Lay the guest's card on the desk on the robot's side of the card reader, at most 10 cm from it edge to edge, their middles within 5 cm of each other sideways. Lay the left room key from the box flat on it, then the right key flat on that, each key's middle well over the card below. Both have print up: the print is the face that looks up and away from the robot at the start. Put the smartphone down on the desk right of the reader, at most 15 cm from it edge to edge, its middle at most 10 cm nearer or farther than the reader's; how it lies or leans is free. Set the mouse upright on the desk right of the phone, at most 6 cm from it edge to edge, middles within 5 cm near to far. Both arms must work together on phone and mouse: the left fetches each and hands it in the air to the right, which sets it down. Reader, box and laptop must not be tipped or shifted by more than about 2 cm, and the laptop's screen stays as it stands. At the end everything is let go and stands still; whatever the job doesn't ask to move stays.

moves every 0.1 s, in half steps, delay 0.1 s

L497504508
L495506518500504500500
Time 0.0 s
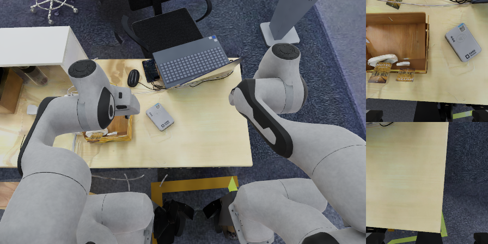C566 R564691351499600498599501510078e575605238 L439693340501600499600499508078e449605227

L489514537500508500500
L482522555500512500500
L475532580498518500500
L467542600498522500500
L460550624496526502494
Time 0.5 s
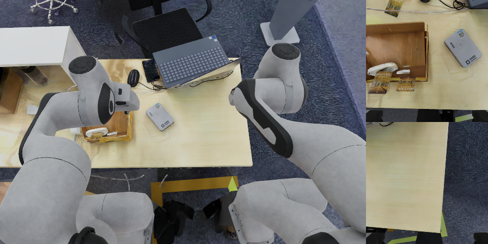C566 R564691351499600498599501510078e575605238 L437695348501600501600499502078e448602237

L457558639496530502494
L454562649496532502500
L455566655496534502500
L453568655496532502500
L455570655496532502500
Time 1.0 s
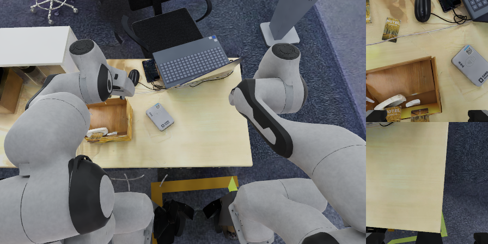C566 R564691351499600498599501510078e575605238 L429703371501600502599500485071e445600264

L454574651496528502500
L452578649496524500500
L448584643498520498500
L443590638498516498500
L437600630498510498500
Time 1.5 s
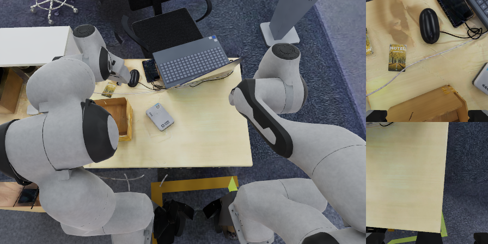C566 R564691351499600498599501510078e575605238 L421715395499600500596501472071e442607292

L436606622498506498500
L439616608
L443624598
L452630581
L461632570
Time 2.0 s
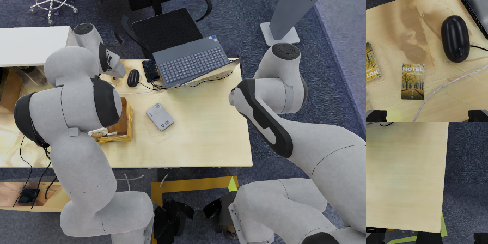C566 R564691351499600498599501510078e575605238 L410734411499600499595501470071e438620313

L472630552
L481624541
L488610529
L492594524
L495572518
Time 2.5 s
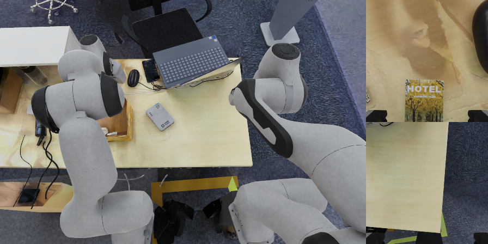C566 R564691351499600498599501510078e575605238 L407755416498600498595501470071e435634325

L497554516
L499536514
L501524512
L501516510
L501512510
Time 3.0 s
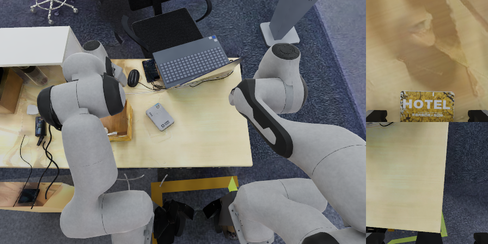C566 R564691351499600498599501510078e575605238 L406761417498600498595501470071e434639328

L501512508
L501512508
L502512506
L502512506
L502512506
L502512506
L502512506
L500512506
L500510504
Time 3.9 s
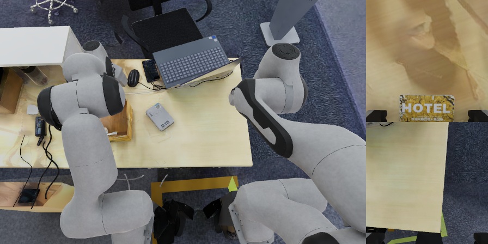C566 R564691351499600498599501510078e575605238 L406761418500600499595500469071e434639328

L500506502
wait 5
L500502500
hold
hold
hold
L500514500
L500518500
L500518500
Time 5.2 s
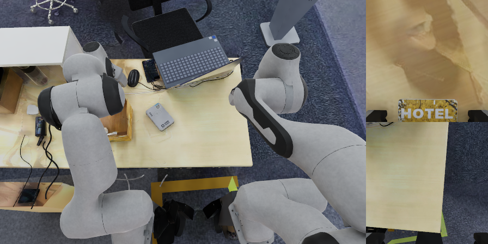C566 R564691351499600498599501510078e575605238 L406763418500600500595500469071e433640329

L500516502
L500514502
L500514502
L500514502500500500495
L500514502500500500495
L500514500500500500495
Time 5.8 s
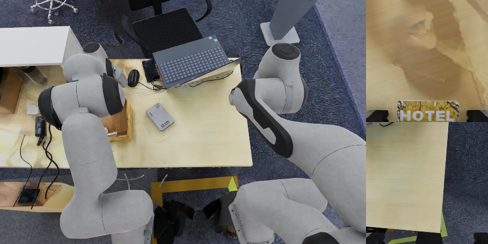C566 R564691351499600498599501510078e575605238 L406764418500600500595500469061e433641329

L504512498500502500495
L504512498500502500495
L504512498498500500495
L506510496498500500495
L506510496498500500495
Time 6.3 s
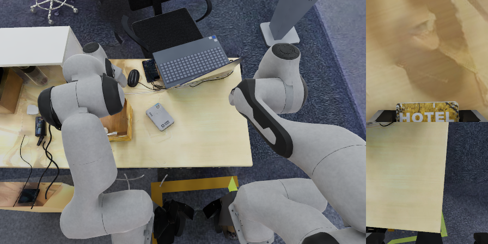C566 R564691351499600498599501510078e575605238 L406764419500600500595500469053e433641329

L506510496498500500495
L506510496498500500508
L506512496
L506514496
L506512496
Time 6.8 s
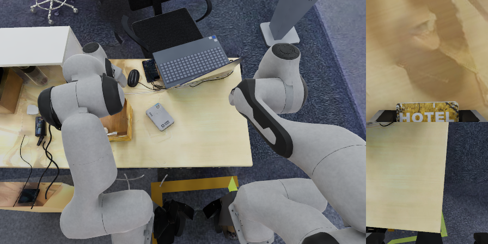C566 R564691351499600498599501510078e575605238 L406764419500600501595500469053e433641329

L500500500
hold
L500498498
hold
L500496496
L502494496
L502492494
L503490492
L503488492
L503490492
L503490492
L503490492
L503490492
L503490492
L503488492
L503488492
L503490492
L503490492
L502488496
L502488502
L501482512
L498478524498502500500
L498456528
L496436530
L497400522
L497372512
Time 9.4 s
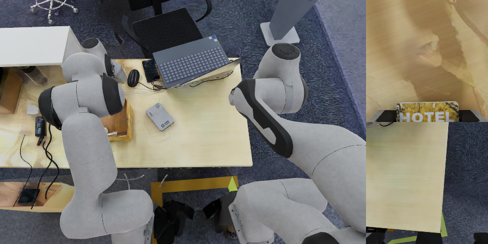C566 R564691351499600498599501510078e575605238 L406758424501600502595500468053e433640328

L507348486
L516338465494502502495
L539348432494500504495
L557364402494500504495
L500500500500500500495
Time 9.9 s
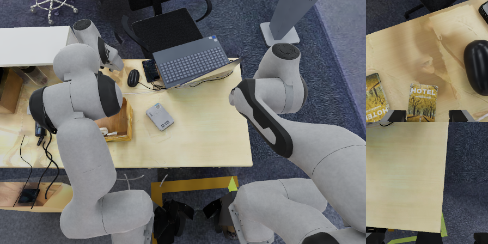C566 R564691351499600498599501510078e575605238 L409735425502600503594499467043e434631323

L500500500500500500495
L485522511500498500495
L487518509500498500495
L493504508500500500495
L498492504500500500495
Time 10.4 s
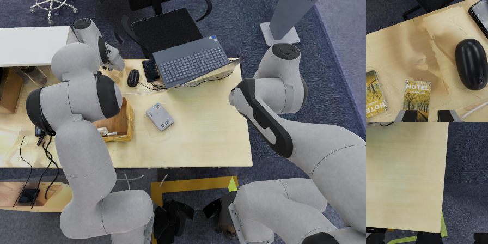C566 R564691351499600498599501510078e575605238 L409736424503600503594499467028e435629321

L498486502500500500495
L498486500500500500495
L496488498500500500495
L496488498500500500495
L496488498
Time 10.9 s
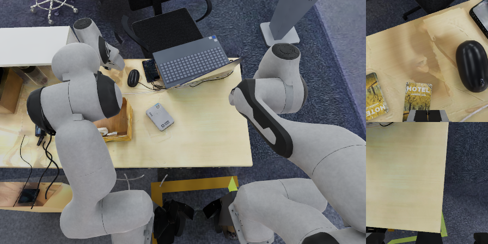C566 R564691351499600498599501510078e575605238 L409736425503600503594499467009e435629322

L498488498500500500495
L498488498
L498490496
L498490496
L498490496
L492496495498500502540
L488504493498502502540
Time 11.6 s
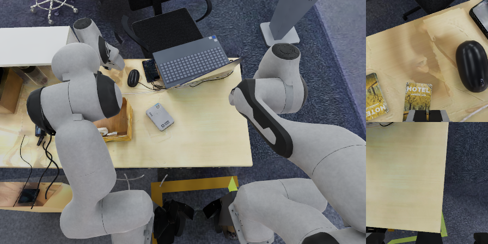C566 R564691351499600498599501510078e575605238 L409736425503600504594499466013e434630322

L478522493496504504540
L471538490496508504536
L465558490494510506522
L460572493496510506508
L468580496496508506500
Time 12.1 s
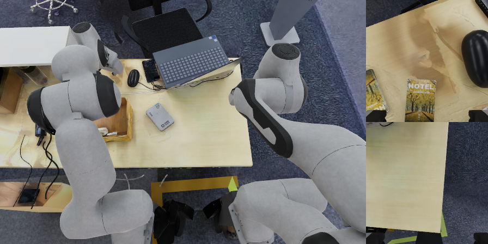C566 R564691351499600498599501510078e575605238 L405744423503600501593498463071e433633324

L476582500498506506500
L484576503498504506500
L490568505500504506500
L491552507500504506500
L493540508500504506500
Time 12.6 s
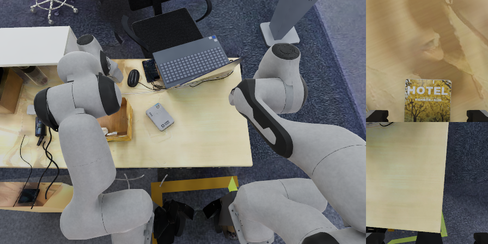C566 R564691351499600498599501510078e575605238 L403759422502600500592498461069e431641329

L493524508
L493512508
L492502505
L492496503
L492492503
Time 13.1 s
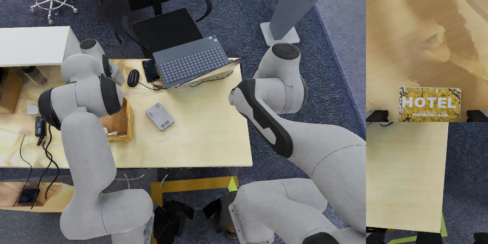C566 R564691351499600498599501510078e575605238 L403763423502600500592498461069e431644330

L492494501
L494494502
L494494502
L494494502
L494494502
L494494502
L494494502
L496496500
L496498498
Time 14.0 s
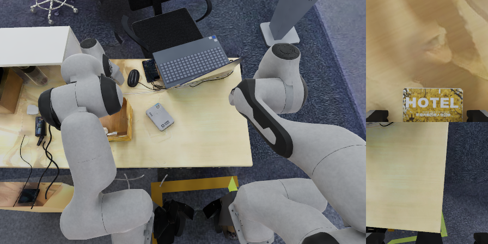C566 R564691351499600498599501510078e575605238 L402763423500600500591500459069e430644330

L498498498
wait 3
L506498496
L513502493
L513506493
L511508493
L509512493
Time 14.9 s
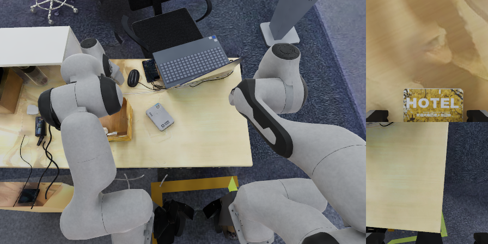C566 R564691351499600498599501510078e575605238 L403763423500600500591500459069e430644330

L507512492
L506514494
L506514494
L506516494
L506518494
L506520494500496500495
L506522494500496500495
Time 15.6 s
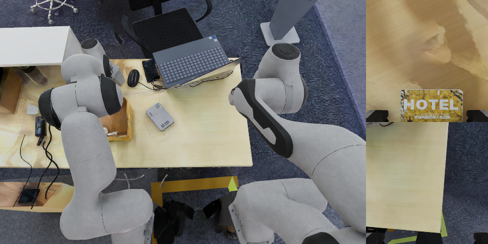C566 R564691351499600498599501510078e575605238 L403764423500600500591500459067e430645331

L506522494500498500495
L507522492500498500495
L509522493498498500495
L507520492498498500495
L507516488500496500495
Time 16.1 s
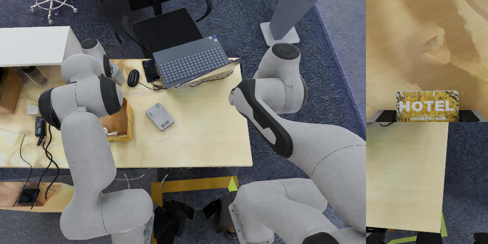C566 R564691351499600498599501510078e575605238 L403764423500600500591500459054e430645331

L507516488500496500495
L507516488500496500495
L507516488500496500495
L507516488500496500495
L507516488500496500508
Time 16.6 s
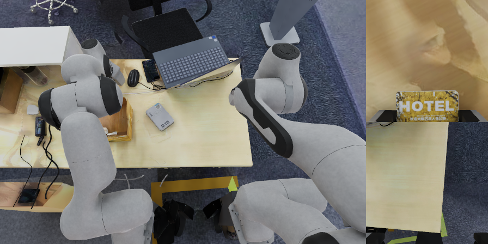C566 R564691351499600498599501510078e575605238 L403764423500600500591500459053e430645330

L507516488
L507516488
L507518488
L500500500500500500500
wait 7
L500494500
L500486500
L500460500
L500434500
L502390498500498500500
L503358492
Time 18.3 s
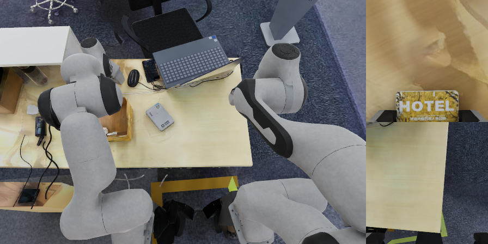C566 R564691351499600498599501510078e575605238 L403759425500600502591501459053e431641329

L518342471
L529340452494498500500
L555358422494498500500
L579376401492498499500
L600398378492496499500
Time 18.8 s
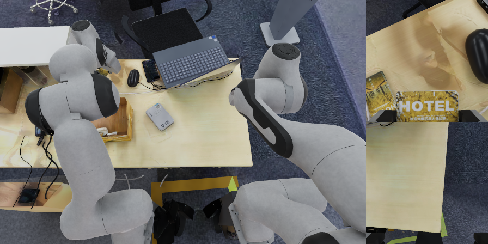C566 R564691351499600498599501510078e575605238 L406734423500600503591501460053e434628319

L611412363494494500500
L616432351494486500500
L614446347496478500500
L613466345498468500500
L613482343500460500500
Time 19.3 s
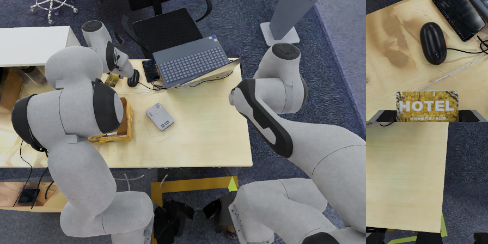C566 R564691351499600498599501510078e575605238 L427724403500600499595500468053e442612303

L611492343502454500500
L611498343502452500500
L609502347502454500500
L608504349502456500500
L606514355502464502500
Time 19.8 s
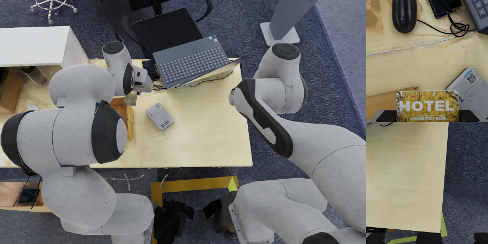C566 R564691351499600498599501510078e575605238 L448726380501600499600499495053e447604288

L604524359502470502500
L599538362502480500500
L597548368502488500500
L586564380502494500500
L577576391
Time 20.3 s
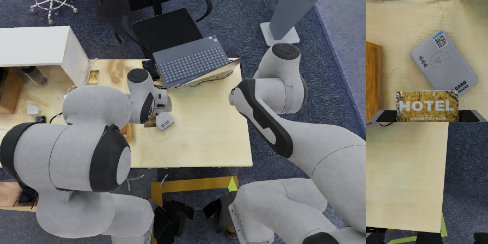C566 R564691351499600498599501510078e575605238 L467735358500600499600500506053e451602281

L560594410
L547610427
L529612450
L520612465
L509590483
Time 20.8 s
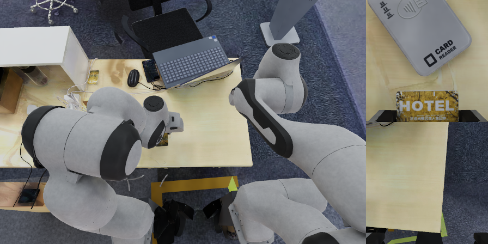C566 R564691351499600498599501510078e575605238 L477752345501600500600499506053e455605290

L501570492
L498546502
L497530508
L497516508
L498506506
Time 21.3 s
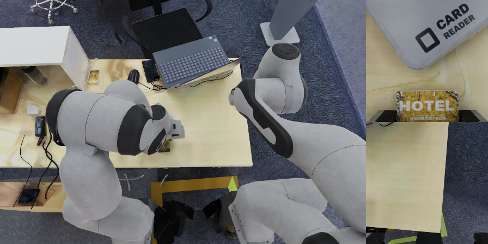C566 R564691351499600498599501510078e575605238 L477762343501600499600499507053e459611301

L498502504
L498500504
L496500504
L496500504
L496500502
L496500502
L496500502
L496500502
L496500502
hold
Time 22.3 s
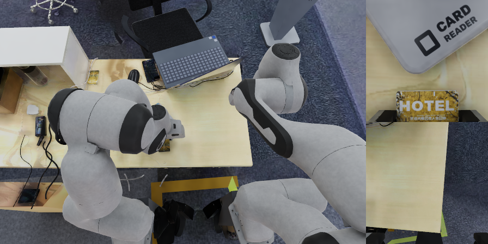C566 R564691351499600498599501510078e575605238 L477762344501600499600499507053e459612302

hold
hold
hold
hold
hold
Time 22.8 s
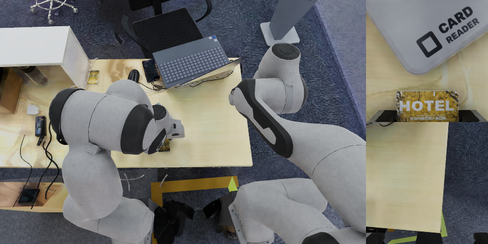C566 R564691351499600498599501510078e575605238 L477762344500600500600500508053e460612302

L500500500500500500515
L500500500500500500515
L500500500500500500510
hold
hold
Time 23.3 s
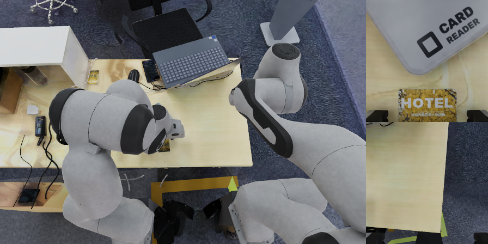C566 R564691351499600498599501510078e575605238 L477762344500600500600500508068e459611300

hold
L500492500
L500482502496500500500
L498460502492500499500
L494440502486500499500
L482410497482498499500
L470388492480500499500
L451372481480504497500
L438366470478506497500
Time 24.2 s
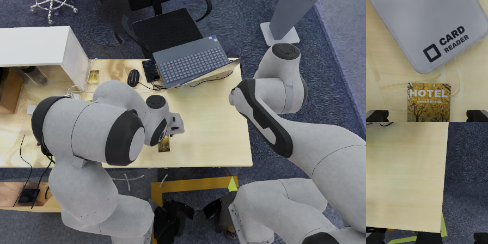C566 R564691351499600498599501510078e575605238 L475751345500599489599501511068e454606290

L417376458480506497500
L401388447482506497500
L384408440484508495500
L372426435484508493500
L364448437486508493500
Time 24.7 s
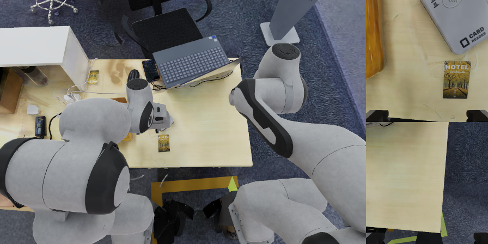C566 R564691351499600498599501510078e575605238 L458732340500597477600502509068e450599269

L356462438488510495500
L354478440490510495500
L354488440490510495500
L358498442492508495500
L359506444494508496500
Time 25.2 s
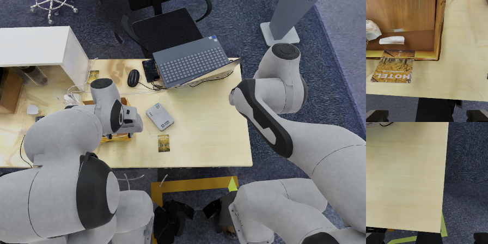C566 R564691351499600498599501510078e575605238 L430728332500596471600503507068e447599261

L371516451496508496500
L380524460496508494500
L401536477498508494500
L416544492498506496500
L437548510498506496500
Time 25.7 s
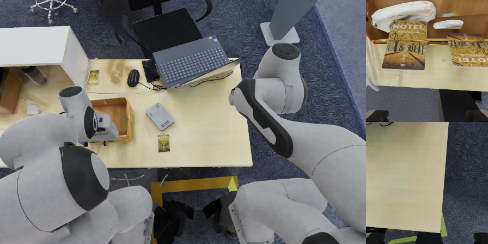C566 R564691351499600498599501510078e575605238 L408731325500595470600502507068e443599264

L452552521498506496500
L470550528498508496500
L480548531498508496500
L486540527498506496500
L492532524500506496500
